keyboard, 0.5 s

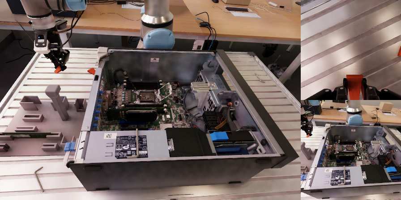R -355 449 597, 0 100 0, 93 0 -37, 27. Camera 484, 5 73 69, 100 -7 0

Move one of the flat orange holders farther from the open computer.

> a27 f8 w17 e29 x26
